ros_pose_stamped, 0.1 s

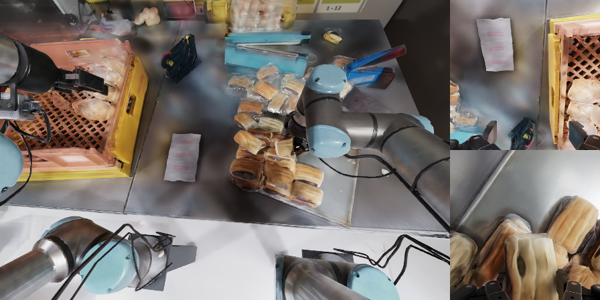R 409 -175 129, -1 1 -100, -95 -31 0, 60. L 374 368 418, 47 0 -88, 0 100 0, 87. Camera 72 -3 757, 43 8 -90, 9 -99 -5
right_pose: {position: {x: 0.4089, y: -0.1747, z: 0.1288}, orientation: {x: -0.808, y: 0.589, z: 0.005, w: 0.001}}
right_gripper: {position: 0.0599}
left_pose: {position: {x: 0.3744, y: 0.3683, z: 0.4181}, orientation: {x: 0.001, y: 0.970, z: 0.000, w: 0.245}}
left_gripper: {position: 0.0873}

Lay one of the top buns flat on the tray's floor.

right_pose: {position: {x: 0.4288, y: -0.2724, z: 0.1454}, orientation: {x: -0.698, y: 0.717, z: 0.001, w: 0.003}}
right_gripper: {position: 0.0202}
